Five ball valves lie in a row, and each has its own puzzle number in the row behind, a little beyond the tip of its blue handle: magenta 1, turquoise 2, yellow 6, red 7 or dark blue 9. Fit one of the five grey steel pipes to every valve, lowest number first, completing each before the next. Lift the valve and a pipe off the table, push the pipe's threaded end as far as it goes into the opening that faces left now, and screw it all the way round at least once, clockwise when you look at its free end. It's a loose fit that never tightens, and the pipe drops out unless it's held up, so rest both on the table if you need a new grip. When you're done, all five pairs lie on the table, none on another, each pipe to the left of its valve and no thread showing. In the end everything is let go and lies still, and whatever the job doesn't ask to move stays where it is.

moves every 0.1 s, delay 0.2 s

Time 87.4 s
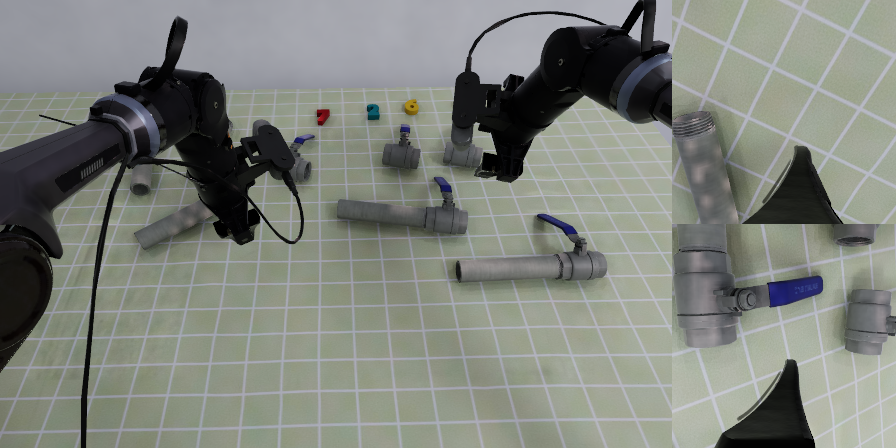C552 R551611370487590542518460590065 L462619343502599513544511411053

R465519527501503505494 L428503513499492490500
R471520523501502504500 L435503511500494491500
R479519517 L454509508500496493500
R484517513 L469514507501497495500
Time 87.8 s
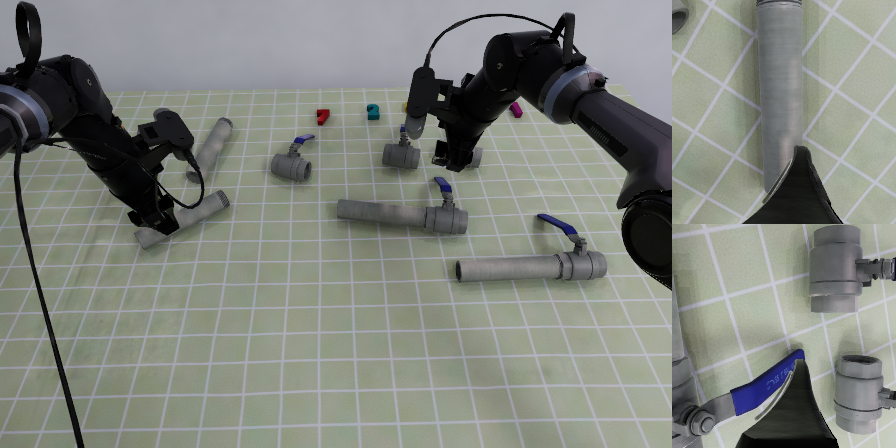C552 R539618381484589543524461589056 L436619347511599511556503417053

R489513509 L485516505500498497500
R492508507 L494515505
R493504505 L498511504
R494501503 L497508504
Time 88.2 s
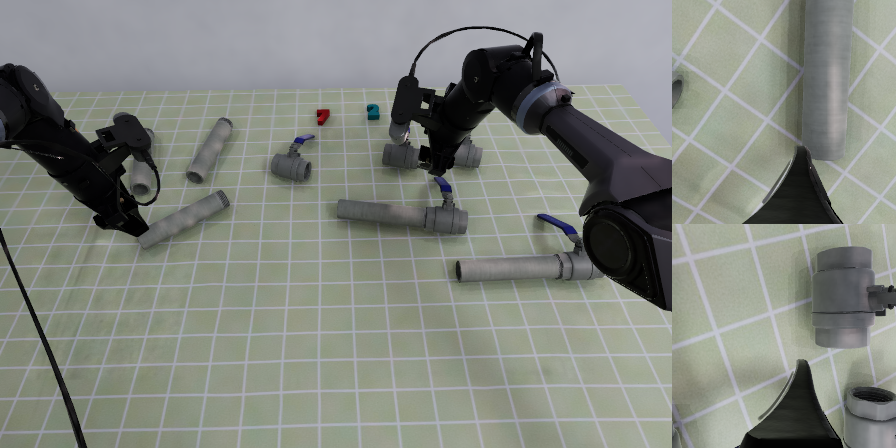C552 R536624384483589543525462589055 L426622348516598511558500419053

R494500502 L498507502
R494500502 L498507502
R494499502 L498506502
R494499502 L498506501
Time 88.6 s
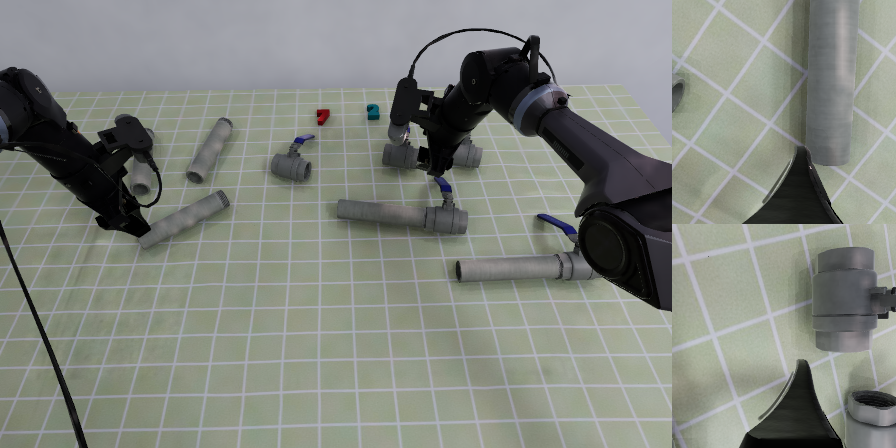C552 R536625385483589543525462589055 L426623349516598512558500419053

R496500502 L498505501
R497500501 L498503501
L498502500
hold
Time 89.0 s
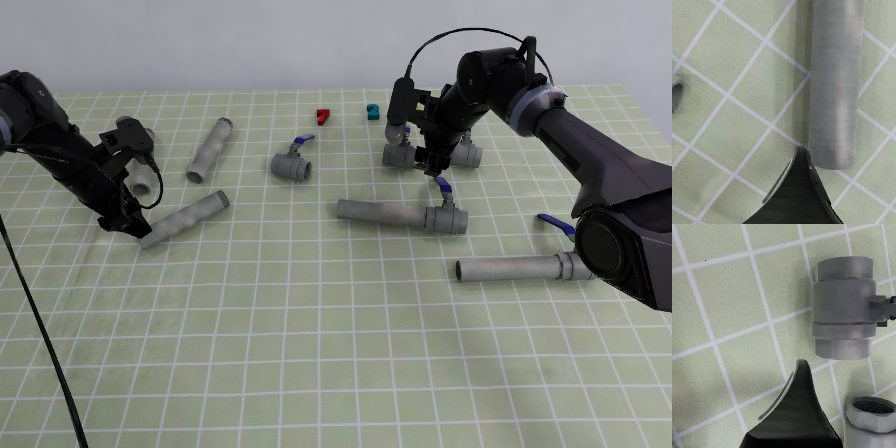C552 R535624385483588543525461589055 L426624349517598512559500419053

hold
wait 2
R500504503
R499509505501500499500
R498516509501500497500
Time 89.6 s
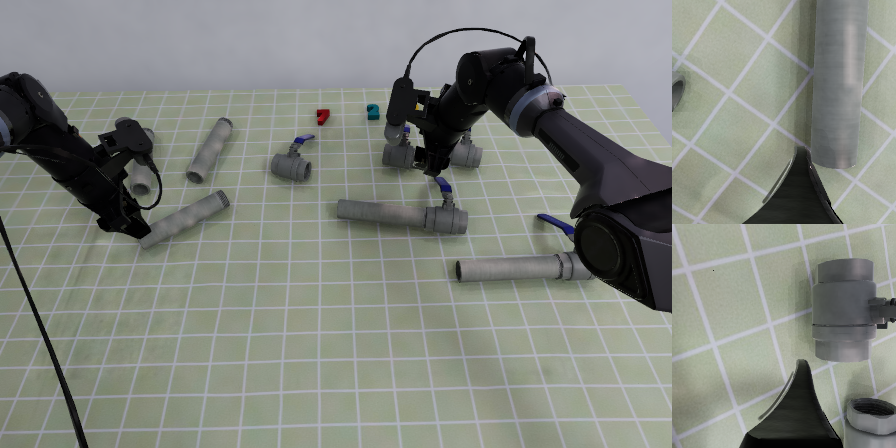C552 R534624385483588544525461589055 L426624349517598512559500419053

R497520511502499495500
R496520511502499496500
R497519509501499497500
R498515507
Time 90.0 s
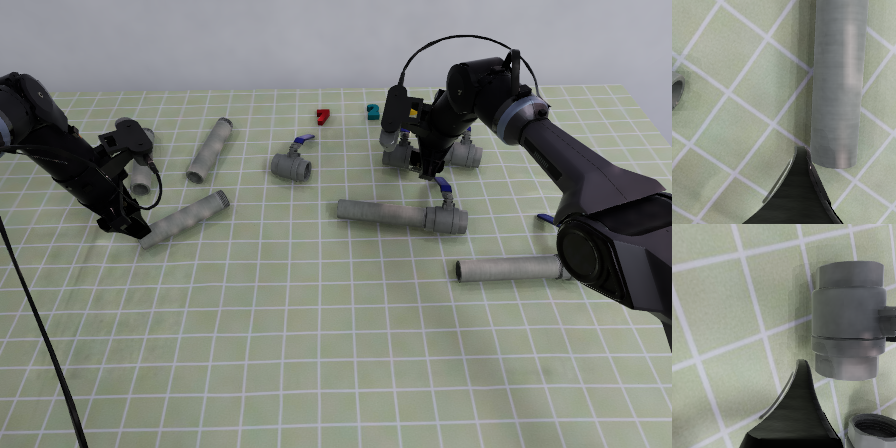C552 R533630388485588545523459588055 L426624349517598512559500419053

R500510505
R501505502
R501502500
hold
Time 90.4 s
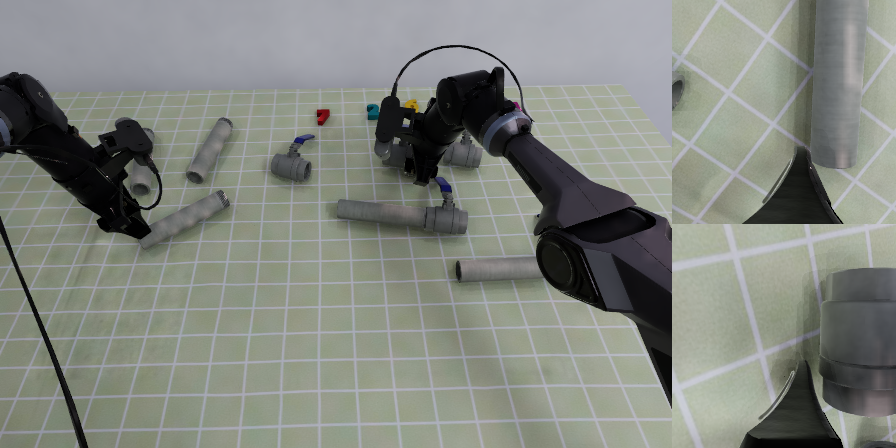C552 R533635391486588546521457588055 L426624349517598512559500419053

hold
hold
hold
hold
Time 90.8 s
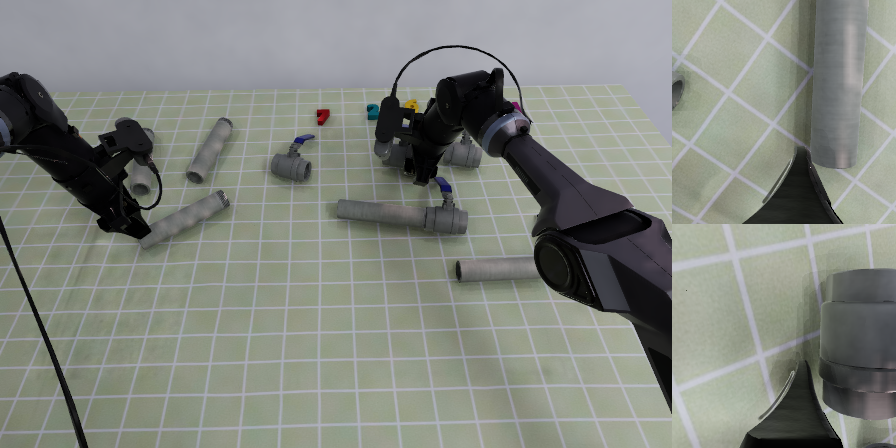C552 R533635391486588546521457588055 L426624349517598512559500419053

hold
hold
R500500500500500500476
R500499500500501500476
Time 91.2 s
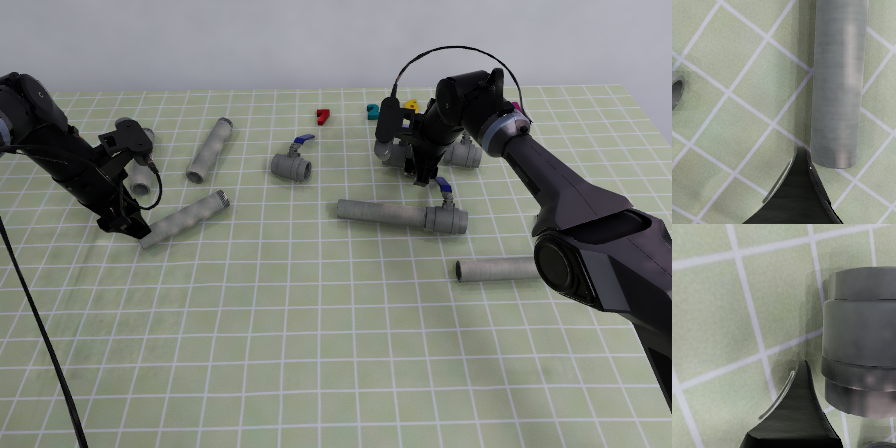C552 R533635391486588546521458588055 L426624349517598512559500419053

R500494500501500500488
R500487500501500501489
R499475498503499501489
R499462496504498502490
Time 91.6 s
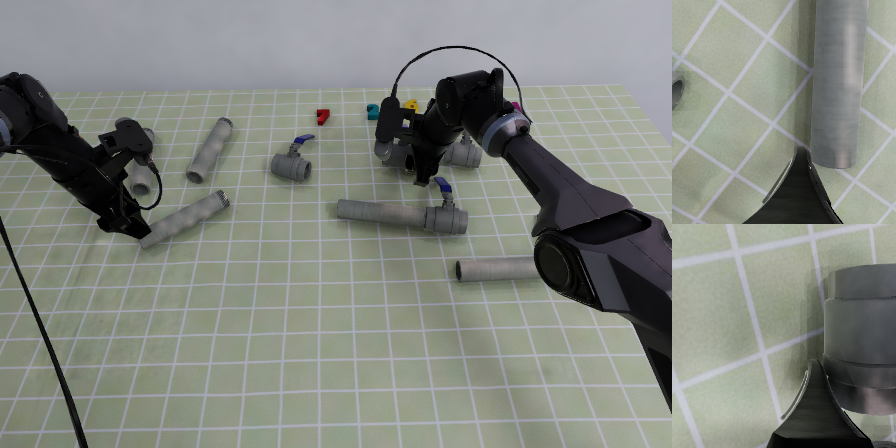C552 R533635391487588545521458588043 L426624349517598512559500419053

R497452485505494502490
R494443477506491503490
R491444460507487505490
R488449447508484506490
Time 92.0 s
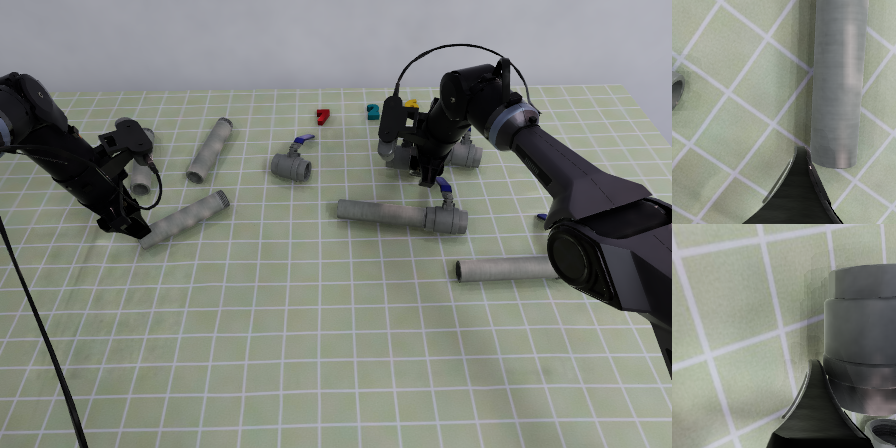C552 R534631386487590542518461590043 L426624349517598512559500419053

R488461431508483505490
R489471421507483504490
R490484415507484504490
R490494414507485505490
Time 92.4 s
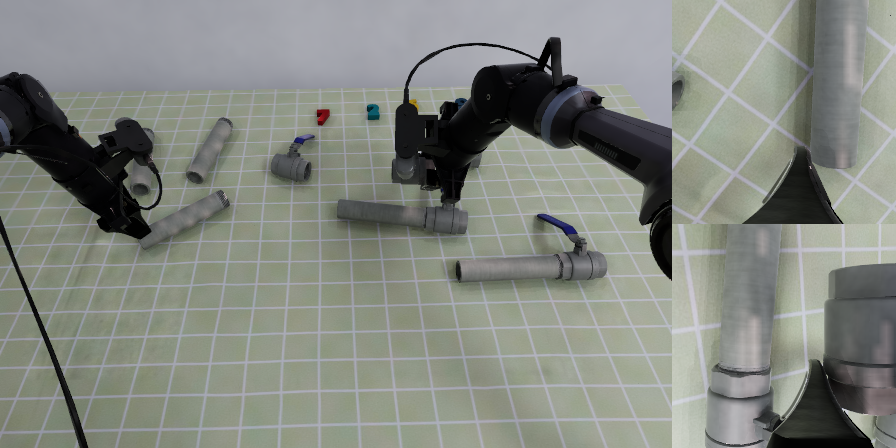C552 R534621365478590539504461592043 L426624349517598512559500419053

R491503420507486505490
R493510427507488504490
R496513444507491503490
R497514457507494502490
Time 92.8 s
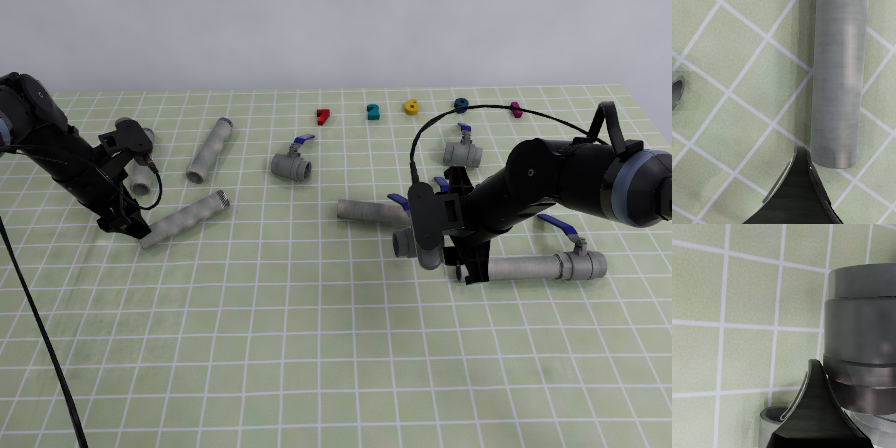C552 R532623333469589533487461591043 L426624349517598512559500419053

R498512478507497502490
R499510492506500502490
R500507502506501501490
R501507505505502501490
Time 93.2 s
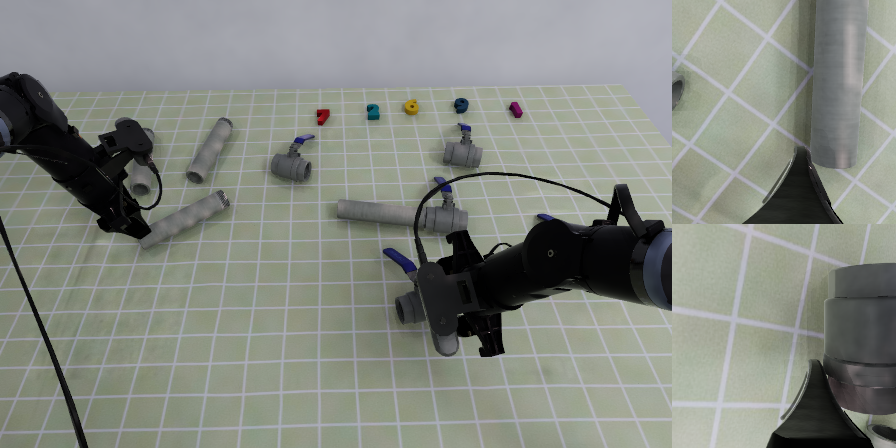C552 R532631317466588532479460589043 L426624349517598512559500419053

R502508505504502500490
R503507504503502500490
R502504504502502500490
R501501503
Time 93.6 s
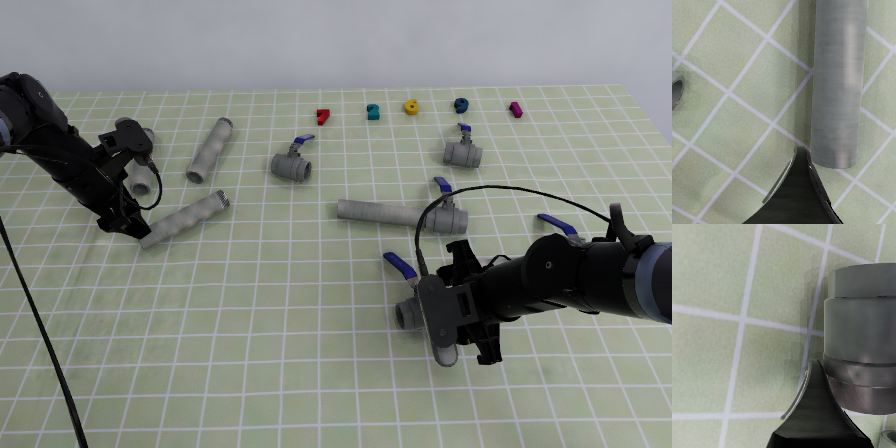C552 R532634317466587535480457588043 L426624349517598512559500419053

R501499503502502500514
R501499503502502500506
R501499502
hold
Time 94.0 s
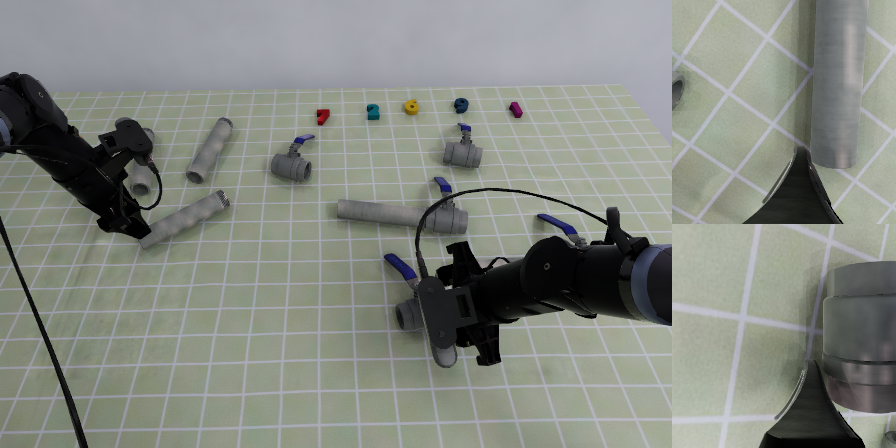C552 R532635317466587536480456588049 L426624349517598512559500419053

hold
hold
hold
R501499500500500500507
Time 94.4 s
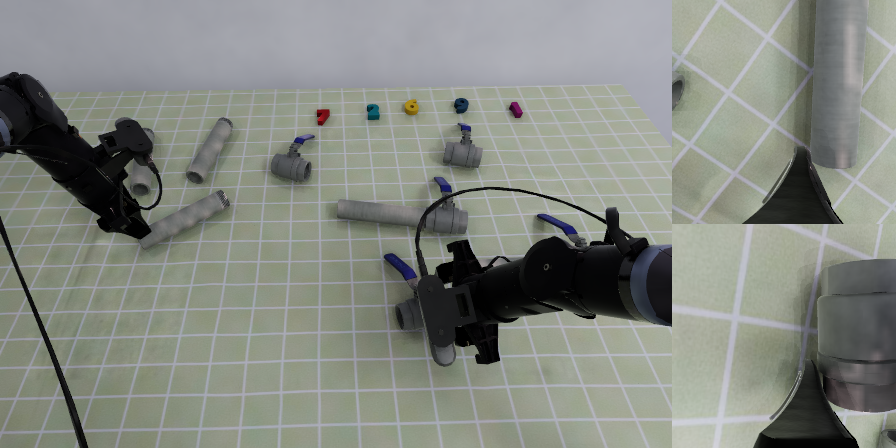C552 R532634318466587537481455587049 L426624349517598512559500419053

R501497500500500500507
R501497499
hold
hold
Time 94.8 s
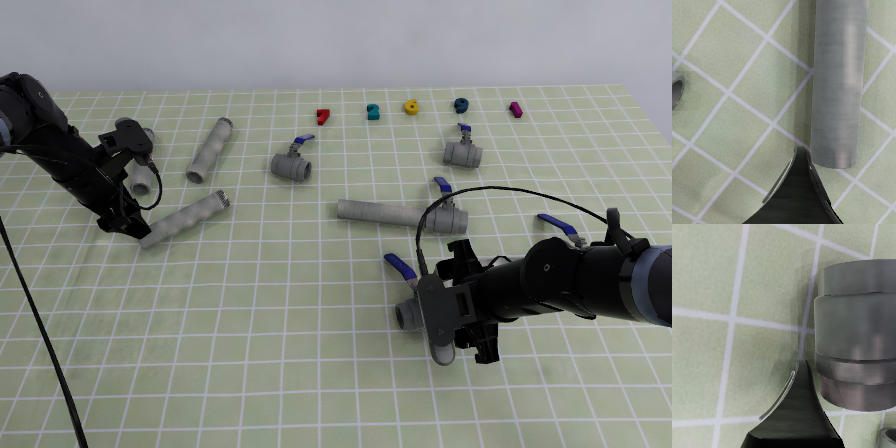C552 R532634318466586538482455587055 L426624349517598512559500419053

hold
hold
hold
R500500499499500498500 L501505501
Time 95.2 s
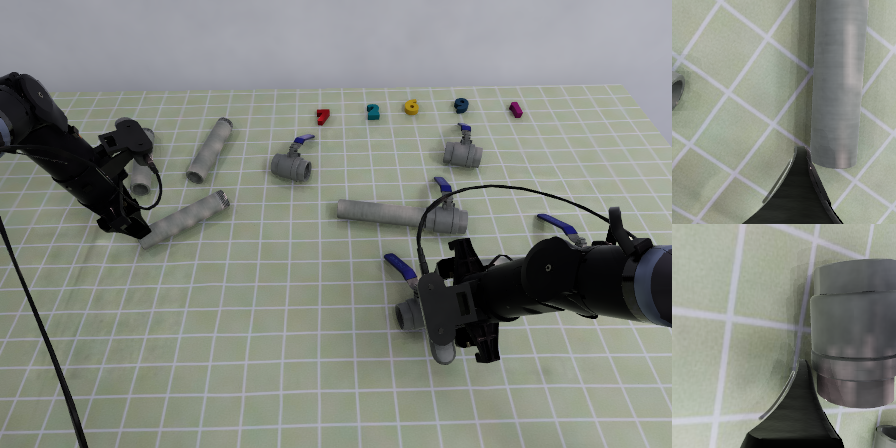C552 R532633318466586538482454587055 L426624349517598512559500419053

R500500499498500496500 L502510502
R500500499497501492500 L503517503
R498499500496501489500 L505523503
R498501501495502487500 L506525504
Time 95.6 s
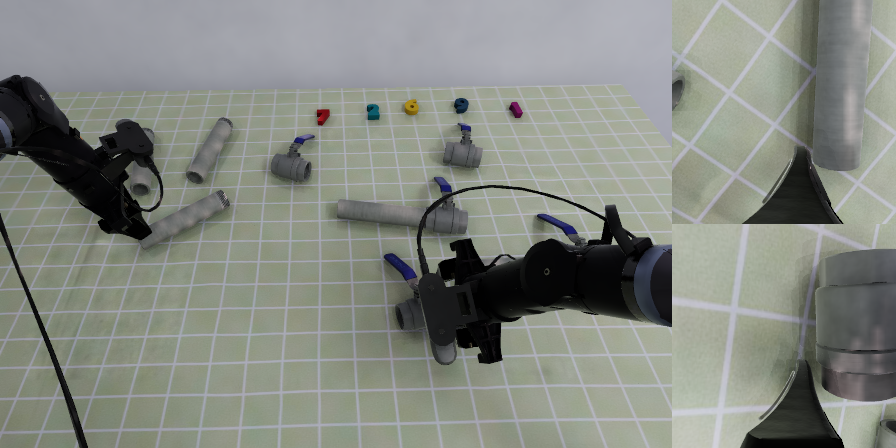C552 R533634318470588537482456588055 L425626350516598512559500419053

R500504501495502486500 L506524504
R500507500495502488500 L506518503
R500507501496501491500 L506513503
R499506501498501495500 L505507502
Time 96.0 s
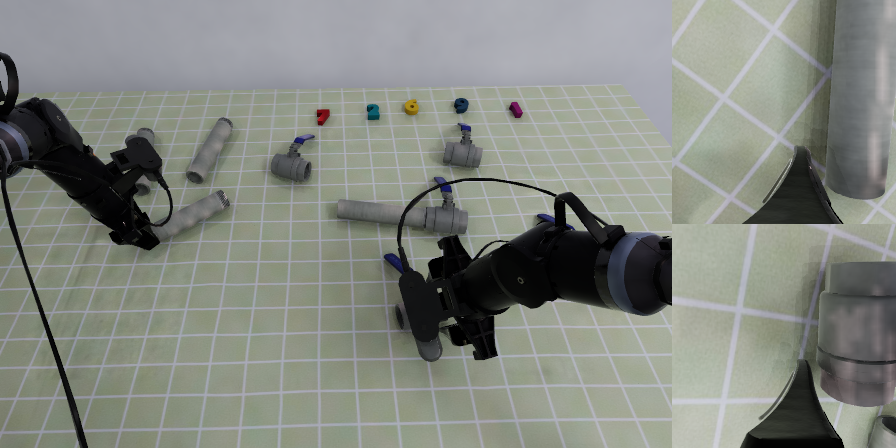C552 R533633317482593533476464590055 L426634350516598512560500420053

R499504501499500497500 L504503501
R498503501 L503501500
R498503501 L503501500
R497503501 L503501500
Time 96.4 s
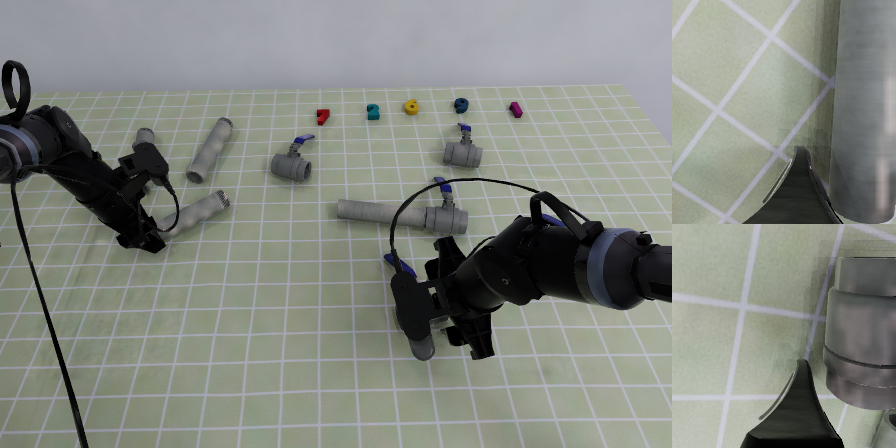C552 R534634317488594531476467591055 L427636351516598512559500420053

R498502501 L503501500
L503501500
L502501500
hold
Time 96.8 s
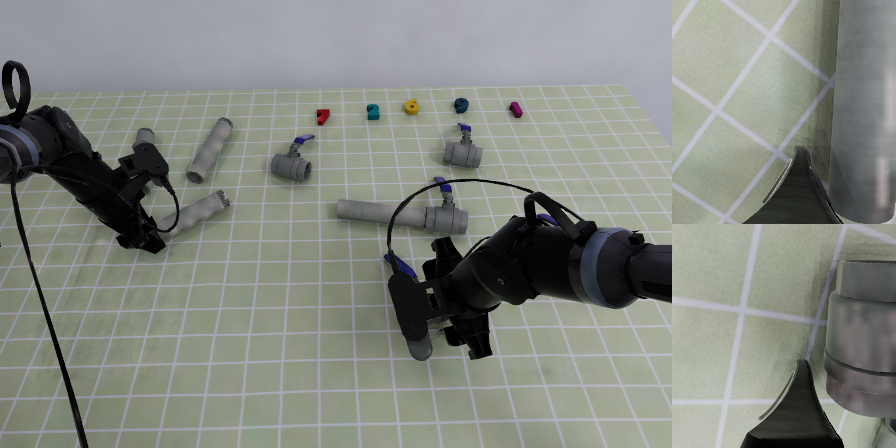C552 R533635317489595531475467591055 L427636351517598512559500420053

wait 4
R500500500500500500476 L500500500500501500468
R500500500500500500476 L500499500500501500468
R500497500500500500488 L499494500500500500481
R500494499500500500489 L499489500500500500490
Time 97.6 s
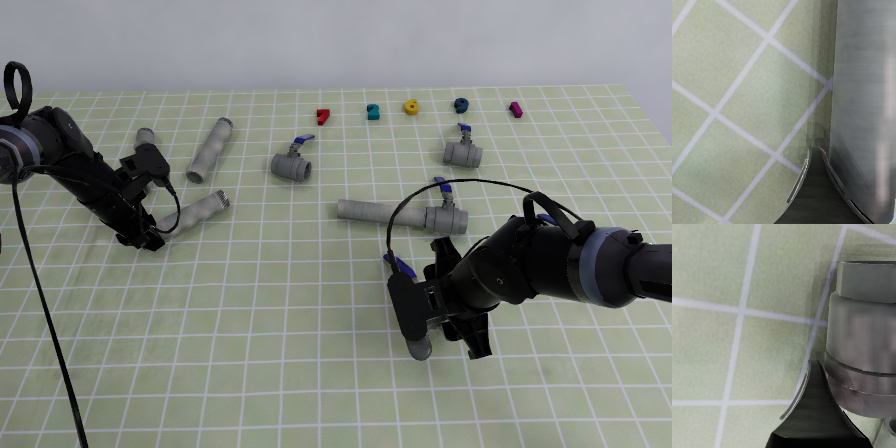C552 R533635317489595531475468591043 L427636351517598512559500419036

R500487498500500500489 L500477498500500499490
R500480498501500501489 L502466497500501499490
R503474496501499501490 L513461488500501497490
R504469497502498502490 L522457483501500495490
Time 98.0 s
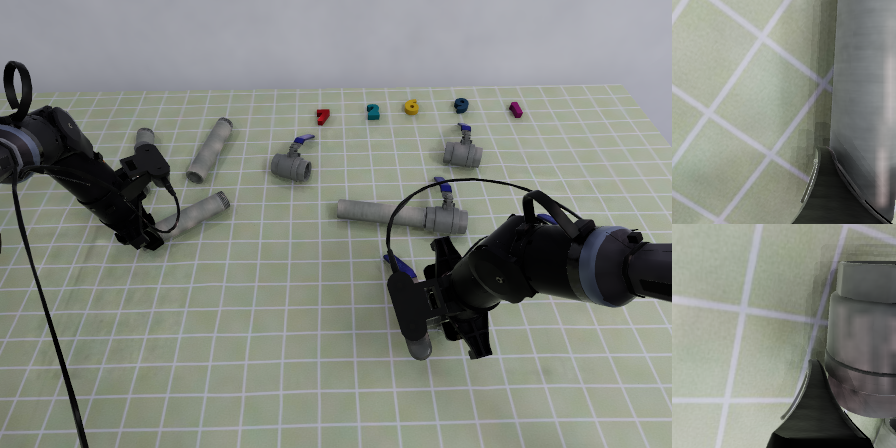C552 R533634317490595529475469592043 L428635349518598510558497419032

R507470498503496504490 L540466472500500491490
R511473497504495505490 L555477462497500487490
R517482496504493505490 L568485454495500485490
R521491493504492504490 L573487452494498485490
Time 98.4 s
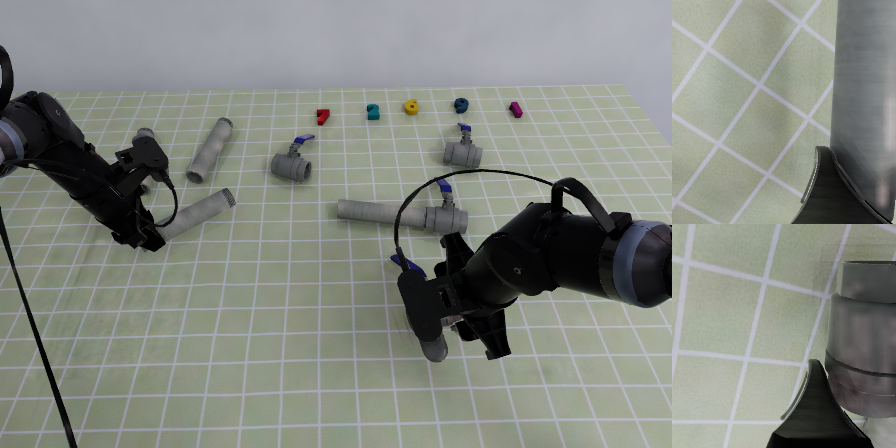C552 R536628314490596528471470591043 L435627342523597506557492419032

R521496493505492503490 L574487452494497485490
R520497496506493504490 L574487453494496486490
R516495499507494504490 L572488452493495487490
R514495501507495504490 L571489451491495487490
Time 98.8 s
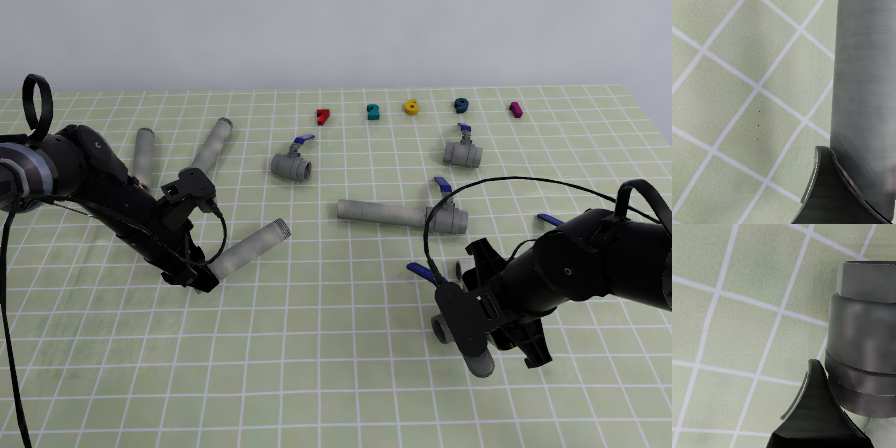C552 R544628310486596526463470588043 L459627323538592496555474421032

R508494503507497504490 L569489449490495489490
R504493504506499503490 L568489448489495490490
R501492506505501503490 L565488447488495491490
R500491506505502503490 L562488447487495492490
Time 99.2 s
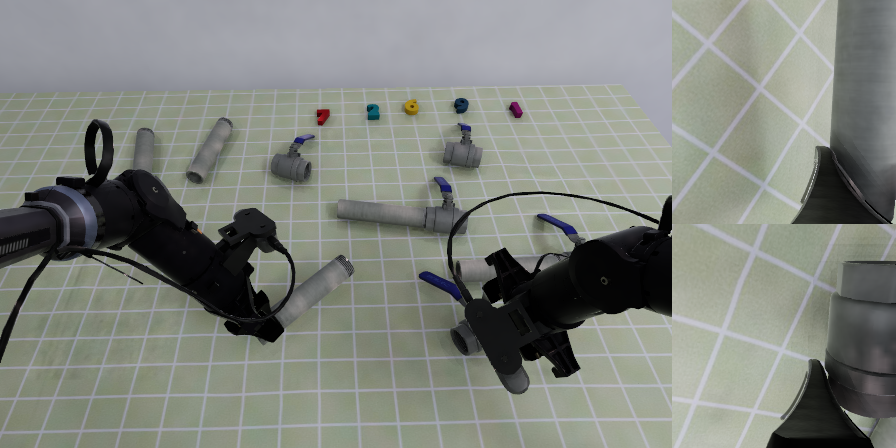C552 R549629308483595527457468584043 L482626305548586486554457428032

R499492506505502503490 L554488452487495494490
R499492506505502503490 L548488457488496496490
R499492506504502503490 L538491472492496497490
R499492506504502503490 L532494484495497497490
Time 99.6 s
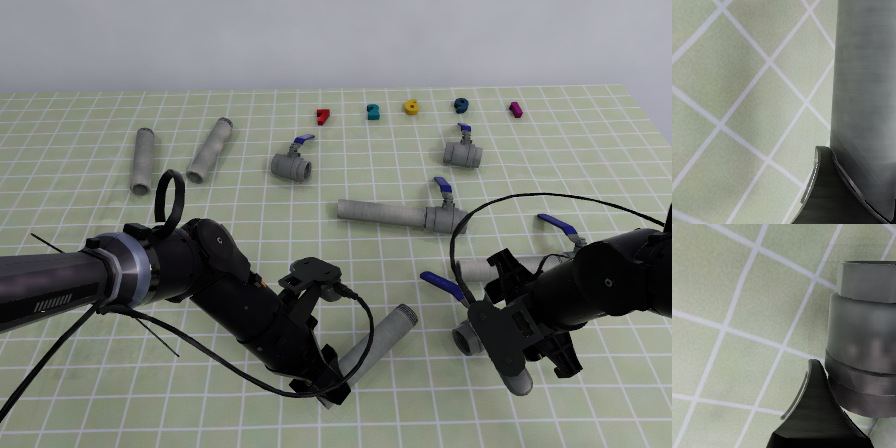C552 R549628308483594528457467584043 L501626286553581474555444438032

R499493505504501503490 L523496496498498497490
R499496503 L517498503500499497490
R499498502 L512495506501499497490
L510492507502500497490
